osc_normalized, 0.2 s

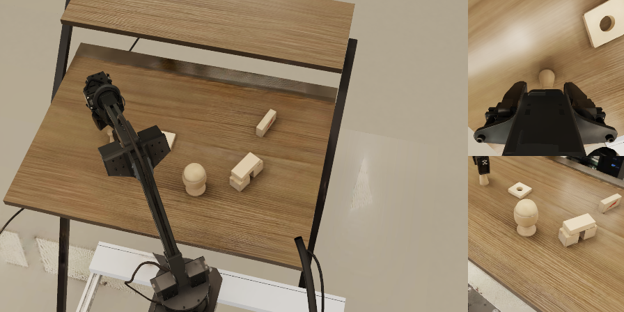R 310 235 54, 0 0 -100, -49 -87 0, 43. Camera -420 -183 1182, 54 11 -84, 21 -98 0

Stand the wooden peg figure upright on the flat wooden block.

[0.004, 0.001, -0.034, 0.003, -0.004, 0.000, -0.76]
